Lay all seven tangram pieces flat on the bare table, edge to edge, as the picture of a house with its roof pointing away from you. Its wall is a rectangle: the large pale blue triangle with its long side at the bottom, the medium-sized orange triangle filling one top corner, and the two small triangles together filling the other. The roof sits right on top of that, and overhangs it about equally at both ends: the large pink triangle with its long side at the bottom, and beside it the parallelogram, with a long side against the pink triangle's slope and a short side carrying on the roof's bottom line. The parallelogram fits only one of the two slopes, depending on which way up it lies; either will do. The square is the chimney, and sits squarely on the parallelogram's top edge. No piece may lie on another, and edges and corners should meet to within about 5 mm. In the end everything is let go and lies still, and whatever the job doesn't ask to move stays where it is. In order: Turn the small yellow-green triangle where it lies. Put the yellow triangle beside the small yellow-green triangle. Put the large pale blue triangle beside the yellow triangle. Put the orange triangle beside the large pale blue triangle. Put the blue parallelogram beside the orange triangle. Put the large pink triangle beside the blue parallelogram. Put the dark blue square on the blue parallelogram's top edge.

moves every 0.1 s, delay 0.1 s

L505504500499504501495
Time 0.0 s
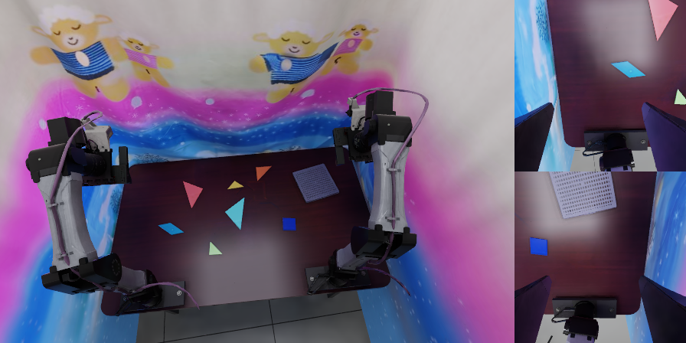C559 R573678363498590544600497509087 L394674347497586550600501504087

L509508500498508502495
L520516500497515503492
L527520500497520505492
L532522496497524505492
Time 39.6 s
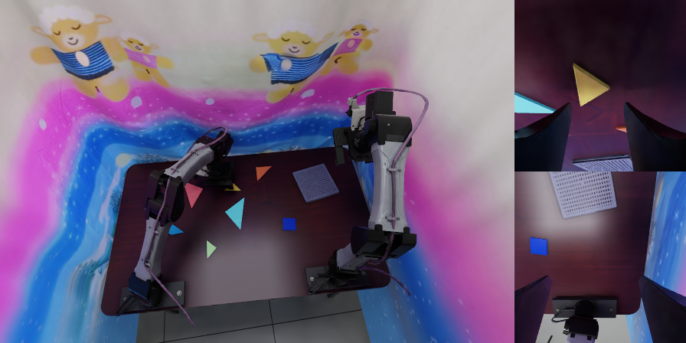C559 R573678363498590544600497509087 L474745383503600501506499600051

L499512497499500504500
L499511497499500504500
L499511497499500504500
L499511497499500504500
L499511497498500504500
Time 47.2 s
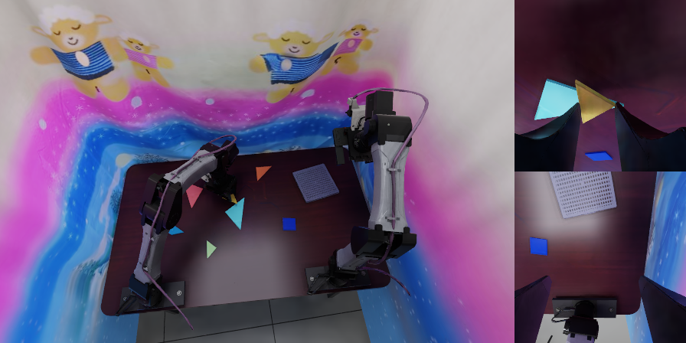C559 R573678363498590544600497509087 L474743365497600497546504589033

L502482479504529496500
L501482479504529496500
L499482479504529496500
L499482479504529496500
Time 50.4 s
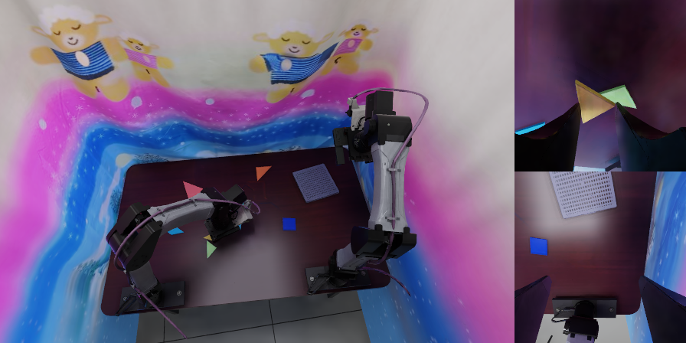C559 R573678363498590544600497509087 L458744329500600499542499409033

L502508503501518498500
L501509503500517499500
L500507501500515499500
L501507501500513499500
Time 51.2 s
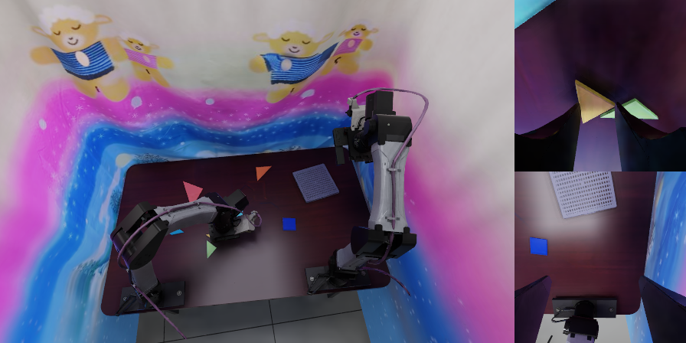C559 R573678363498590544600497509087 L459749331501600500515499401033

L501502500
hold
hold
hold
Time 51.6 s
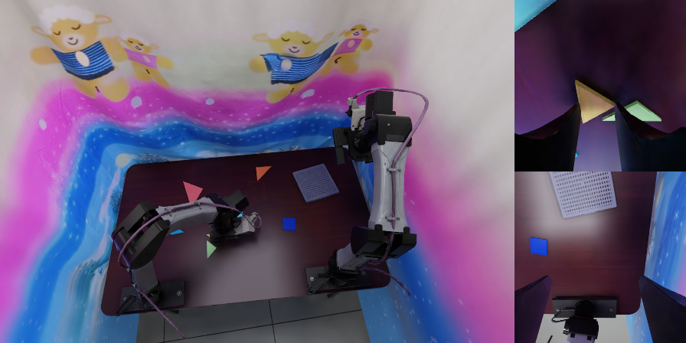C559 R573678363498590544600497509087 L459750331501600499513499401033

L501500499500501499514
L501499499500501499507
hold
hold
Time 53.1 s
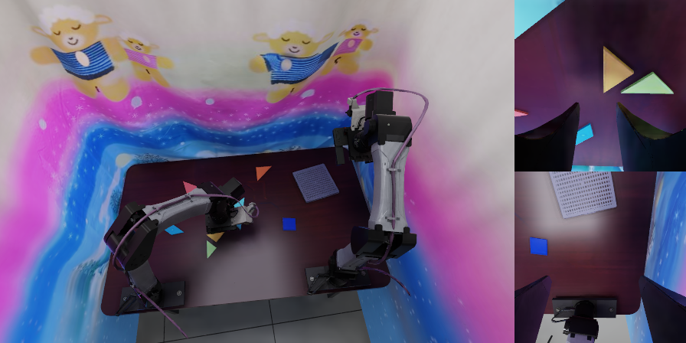C559 R573678363498590544600497509087 L457740337502600501511501401034

L502512506499500500492
L502511505500499499492
L500511502499499500492
L499513500498499501492
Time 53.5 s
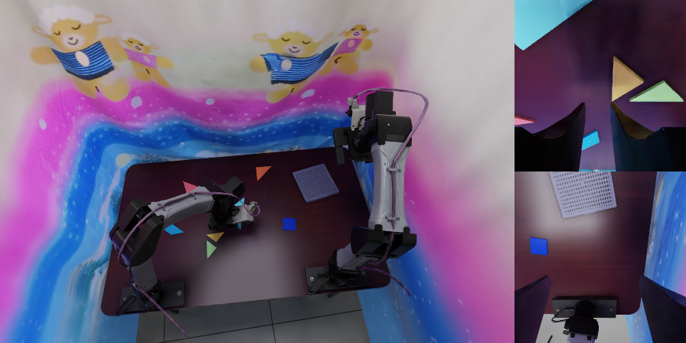C559 R573678363498590544600497509087 L458743339502600501510501401022

L499512499498499501492
L499511499499499501492
L499511499499499501494
L499509499499499501495
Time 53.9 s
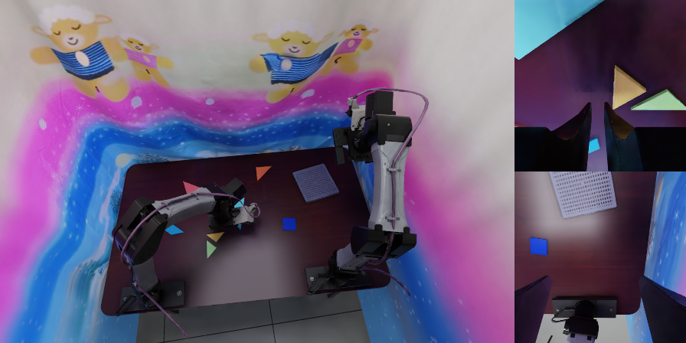C559 R573678363498590544600497509087 L458746340502600501510501401011

L499508499
L499507499
L499506499
L499505498
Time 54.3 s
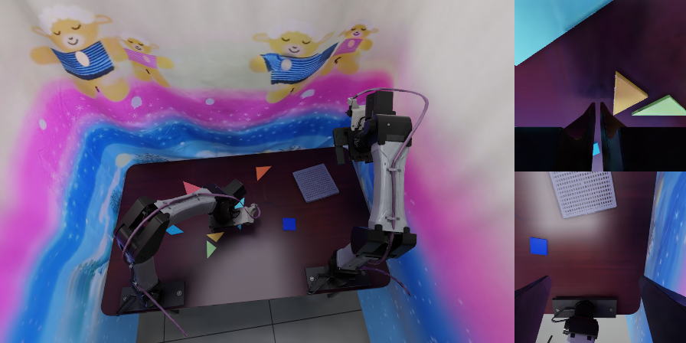C559 R573678363498590544600497509087 L458748340502600501510501401004

L499504499
L499504499
L499504499
L499503499
L499503499
L499503499
L499503499
L499503499
L499503499
hold
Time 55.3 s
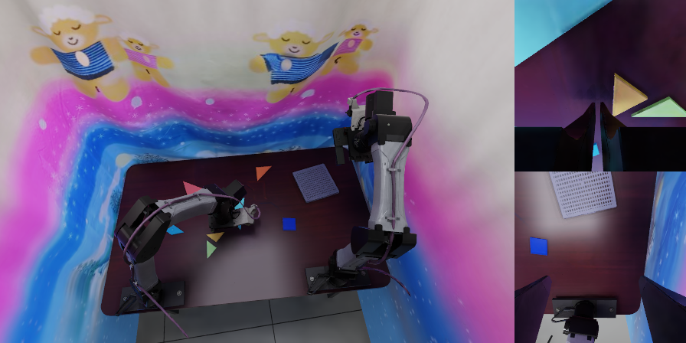C559 R573678363498590544600497509087 L458748339501600500510500401004

hold
hold
L500503500
L500505500
L500505499
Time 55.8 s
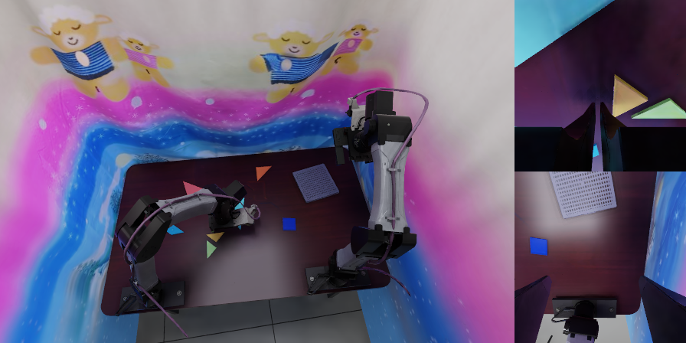C559 R573678363498590544600497509087 L458749339501600500510500401004

L500503499
hold
hold
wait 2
L500501500500500500540
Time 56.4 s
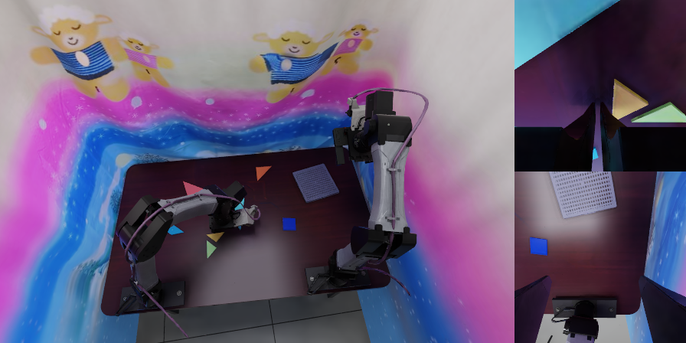C559 R573678363498590544600497509087 L458750339501600500511500401004

L500500500500500500540
L500500499500500500532
L500500500500500500511
L500500500500500500505
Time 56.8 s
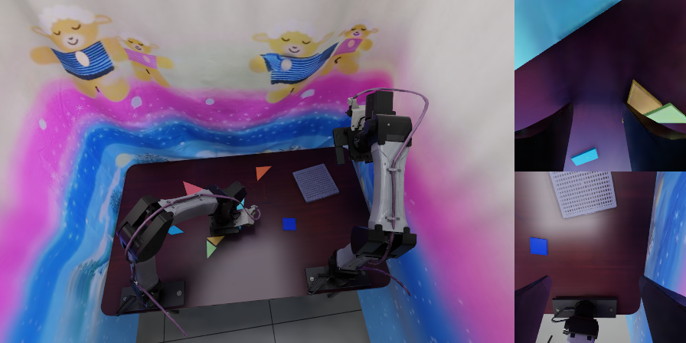C559 R573678363498590544600497509087 L458750339501600500511500401051

hold
hold
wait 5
L500500500500500500508
L500500500500500500508
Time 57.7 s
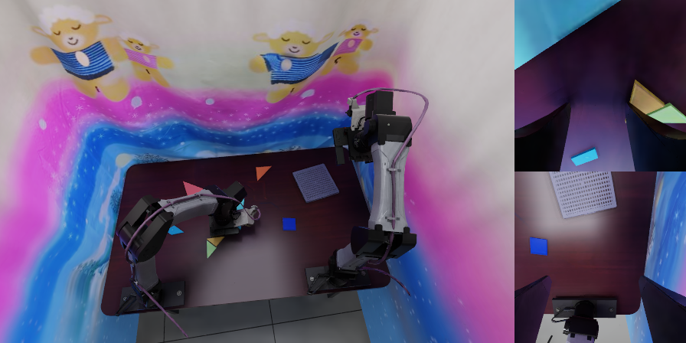C559 R573678363498590544600497509087 L458750339501600500511500401055

L500500500500500500505
hold
hold
hold
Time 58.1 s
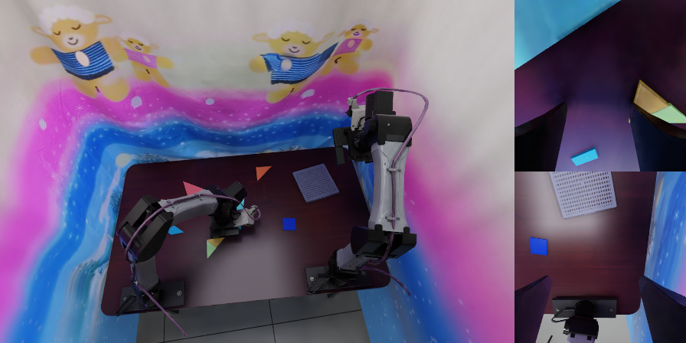C559 R573678363498590544600497509087 L458750339501600500511500401061

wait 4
L500500500500500500506
L500500500500500500506
hold
hold
hold
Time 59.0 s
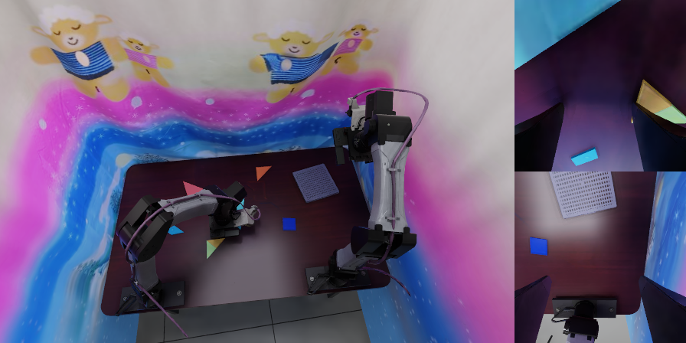C559 R573678363498590544600497509087 L458750339501600500511500401066

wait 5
L505486506504500496495
L510472511508500492495
L510466511505496494500
L508461511503492496500
L512465520500485499516
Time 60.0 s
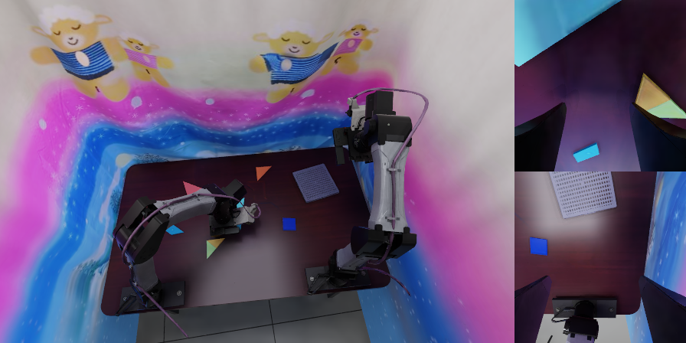C559 R573678363498590544600497509087 L459746340503600502512501401062

L516470528499479499516
L520480538500474499509
L518488541499472500500
L519492543500472499500
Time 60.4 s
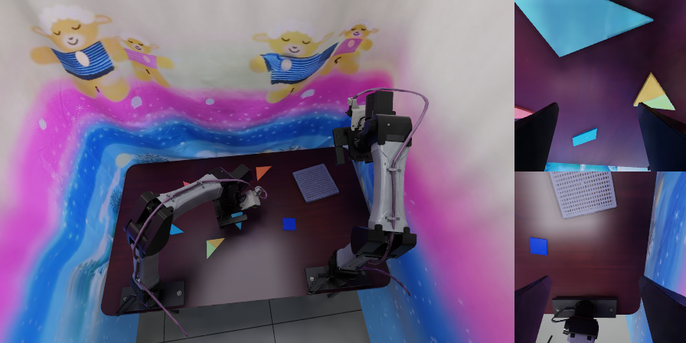C559 R573678363498590544600497509087 L465738347501600500529500404077

L519494544501472498500
L512494532501479498500
L509498523501478498500
L509500518501476499500
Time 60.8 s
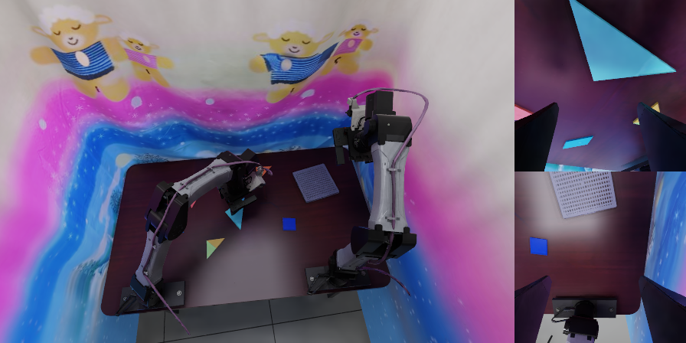C559 R573678363498590544600497509087 L471738358501600500551500414077

L510508512501473499500
L508513505500473499500
L504510502500478499500
L504509501500480499500
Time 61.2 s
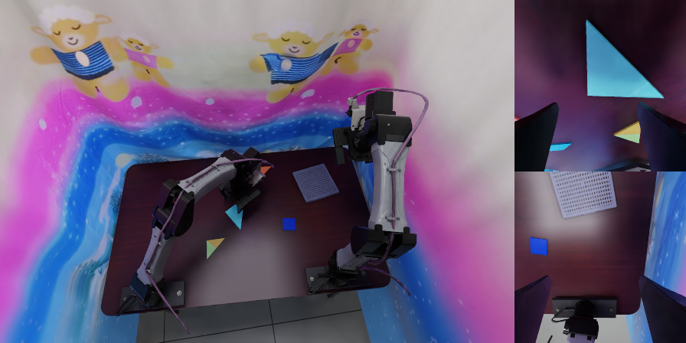C559 R573678363498590544600497509087 L474742359501600500569500428077

L503510499499482499500
L502512497499483500500
L501512497498485500500
L501510497498487500500
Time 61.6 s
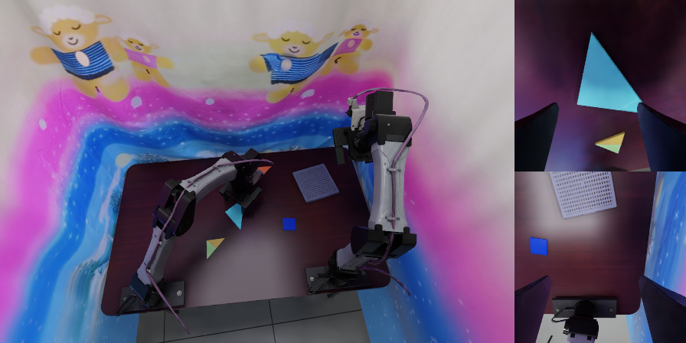C559 R573678363498590544600497509087 L476744359501600502580500440077

L501509498499488500500
L501508498499489500500
L500508499499492500500
L500507499499495500500
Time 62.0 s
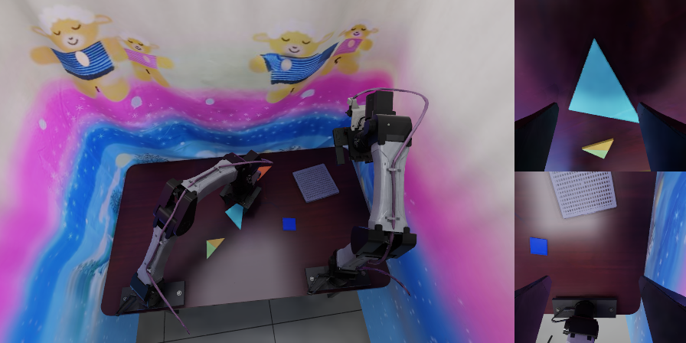C559 R573678363498590544600497509087 L477747358501600502586500449077

L499505499498497500500
L498504499
L498502500
L498501500
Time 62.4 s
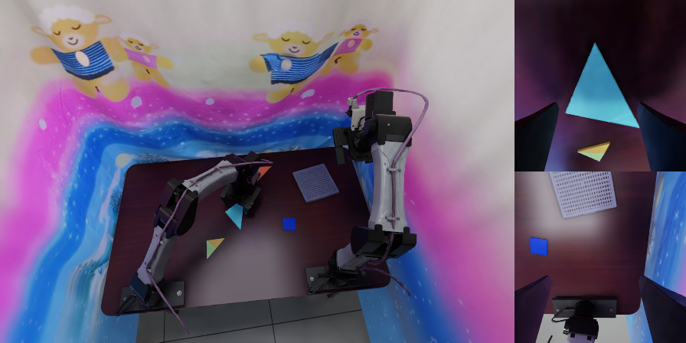C559 R573678363498590544600497509087 L477748358501600501587500451077

L498501501
L498501501
L498501500
hold
hold
hold
L498501501
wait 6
L500502500
L501505501
L500505501
L500506501501499500495
L500505501501499499495
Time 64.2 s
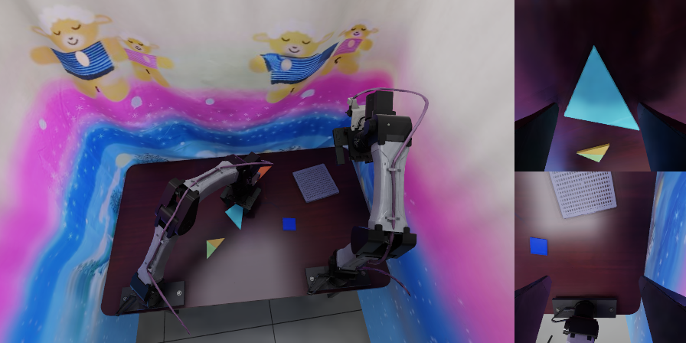C559 R573678363498590544600497509087 L477749357501600500587499452077

L499504500501499500495
L498502500
hold
hold
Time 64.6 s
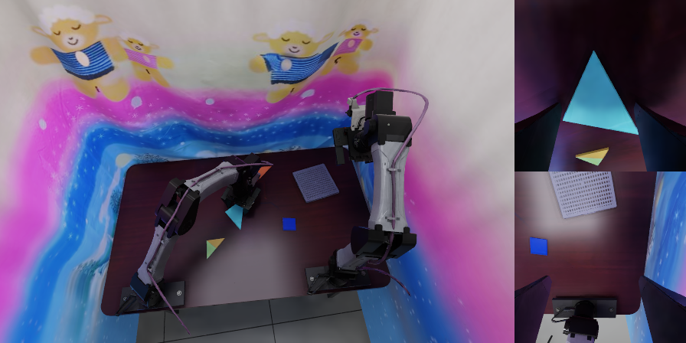C559 R573678363498590544600497509087 L477750357501600501588499452071

hold
L499500501501500500495
L499500501501500500495
L499500500501500500492
L499500500500500500492
L498500500500500500492
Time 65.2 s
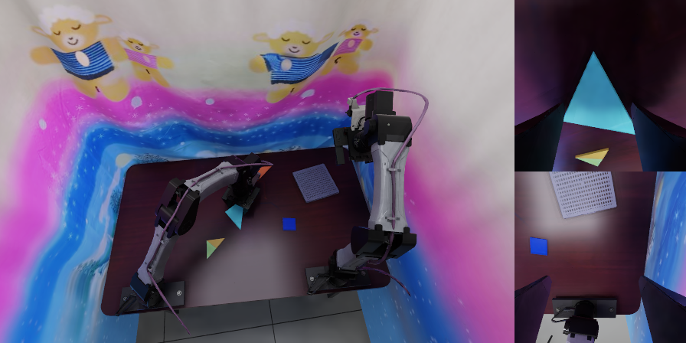C559 R573678363498590544600497509087 L477750357501600501588499452063

L498500500500500500492
L498500500500500500492
L498500500500500500492
L499500500500500500495
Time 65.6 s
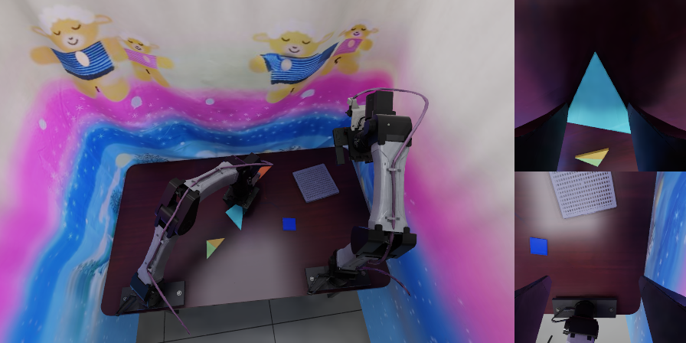C559 R573678363498590544600497509087 L477750357501600501588499452058

L499500500500500500506
R498504503499501500495 L502486504504500497500
R496508506498502501495 L505472508507500495500
R497511507498504501492 L507464510509500493500
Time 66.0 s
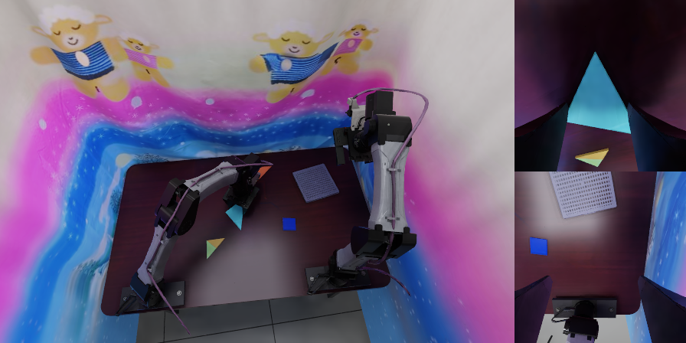C559 R573678364498590544600498509084 L477750357502600501588499452058

R491522514495506502492 L504463501506503495500
R486531520493508502492 L500465491503506498500
R488530518492508502492 L497473487500506500500
R487532517492510501492 L498479478499511501500
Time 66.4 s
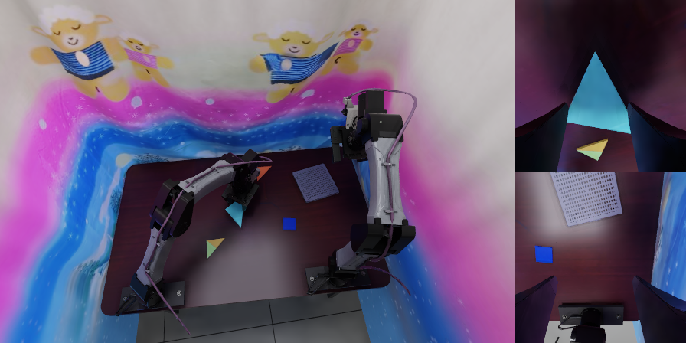C559 R570684369498591542600500506073 L477744357504600504587498452058

R485531519493511500494 L501480472500515501500
R485529518494510500500 L504478470500516501500
R484531518493511499500 L506477471501518500500
R482532519494511499500 L505480472502518499500
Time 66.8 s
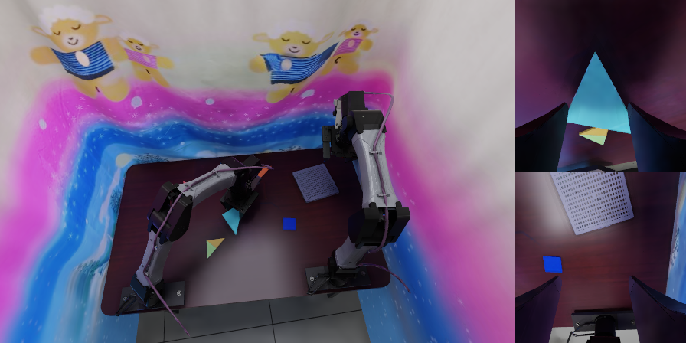C559 R565692375499593536600501498066 L475743350500600500582499443058

R482529518495511498500 L503482474502517499500
R481531518495511498500 L504483474502517498500
R480531519495512497500 L506484476503518498500
R480530517495511497500 L507485479503517497500
